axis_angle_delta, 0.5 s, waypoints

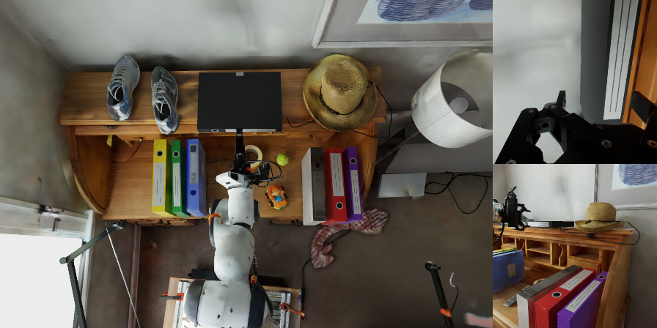R 662 25 646, 99 12 -9, -9 0 -100, 86. Camera 261 -41 1794, 24 3 -97, 10 -99 0

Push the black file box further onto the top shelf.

position: 6.6 0.9 1.3; rotation: -0.45 0.89 -0.09 2.4
